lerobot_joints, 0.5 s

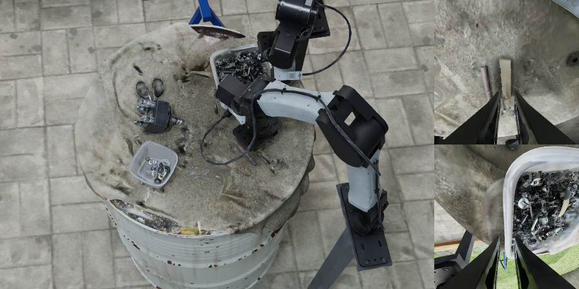R joints 62 82 45 -52 15 -30, 141 -135 45, 23 -10 -97, 97 4 23, 25. L joints -48 106 68 -54 0 12, 211 77 25, -3 3 -100, -86 -50 1, 26. Camera 409 686 1533, -6 -38 -92, -99 16 0
{"right_j1.pos": 62.1, "right_j2.pos": 81.7, "right_j3.pos": 45.3, "right_j4.pos": -52.1, "right_j5.pos": 14.6, "right_j6.pos": -29.7, "right_grip.pos": 26, "left_j1.pos": -47.9, "left_j2.pos": 106.5, "left_j3.pos": 68.1, "left_j4.pos": -54.0, "left_j5.pos": 0.2, "left_j6.pos": 12.1, "left_grip.pos": 26}

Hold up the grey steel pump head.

{"right_j1.pos": 56.7, "right_j2.pos": 83.7, "right_j3.pos": 62.1, "right_j4.pos": -61.5, "right_j5.pos": 10.3, "right_j6.pos": -18.5, "right_grip.pos": 53, "left_j1.pos": -35.5, "left_j2.pos": 105.1, "left_j3.pos": 79.9, "left_j4.pos": -65.7, "left_j5.pos": 0.2, "left_j6.pos": 4.5, "left_grip.pos": 41}
